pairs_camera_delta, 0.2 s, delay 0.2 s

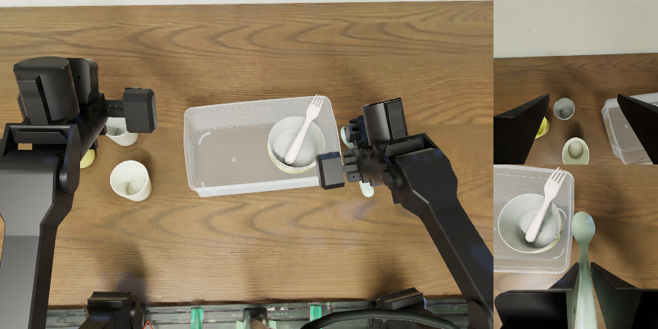R 213 -7 787, -4 -8 100, 99 -17 2, 11. L -224 -115 653, 1 -54 84, 100 3 0, 86. Camera 888, 1 -32 -95

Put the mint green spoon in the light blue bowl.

R: position x=-24 y=-17 z=-19 rotation rx=-3.4 ry=-0.6 rz=-4.3 grip=-11 | L: position x=+0 y=+0 z=+0
